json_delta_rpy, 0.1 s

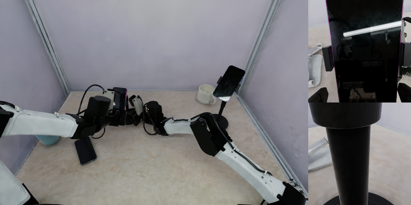R 498 147 44, 50 86 -13, 86 -50 -3, 16. L 397 184 137, 86 -17 -49, -19 -98 1, 91. Camera -161 5 661, 77 0 -64, -1 -100 0

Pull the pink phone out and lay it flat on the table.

{"right": {"grip": 0.00}, "left": {"position": {"x": -1.3, "y": 0.1, "z": -1.9}, "rotation": {"roll": -0.2, "pitch": 0.5, "yaw": -0.1}, "grip": 1.00}}
